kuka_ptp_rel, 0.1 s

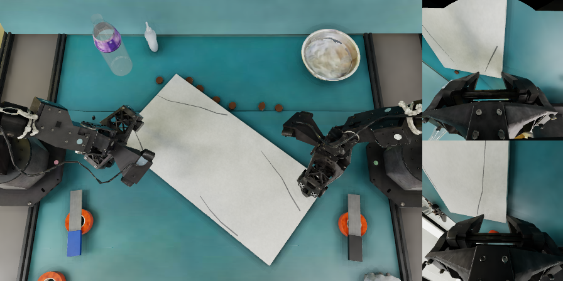R joints -6 -6 59 35 37 7, -43 -232 32, -32 13 -94, 69 -65 -32, 61. L joints 2 -5 56 33 34 15, 71 218 36, 31 -13 -94, -71 62 -32, 61. Camera -172 3 792, 29 1 -96, 0 -100 -1

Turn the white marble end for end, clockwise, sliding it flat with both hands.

R: PTP_REL {A1 -1.72, A2 -0.76, A3 0.54, A4 -0.89, A5 0.43, A6 -1.84}
L: PTP_REL {A1 -0.96, A2 -0.97, A3 0.37, A4 -0.86, A5 0.45, A6 -1.85}
